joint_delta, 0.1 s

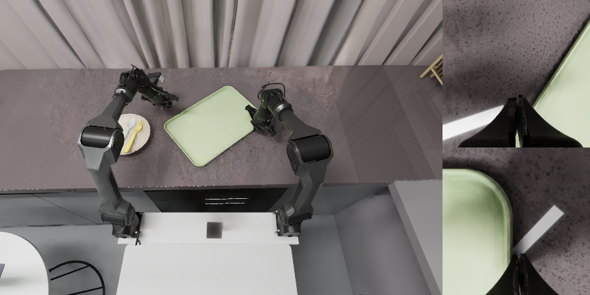R joints 15 101 -76 3 61 62, 355 -201 19, 12 6 -99, -76 -64 -13, 0. L joints -6 111 -96 -20 62 12, 445 167 61, 26 -32 -91, -26 -93 26, 0. Camera -187 -39 829, 49 -1 -87, -1 -100 1

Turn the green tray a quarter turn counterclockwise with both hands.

L499505501499498501500
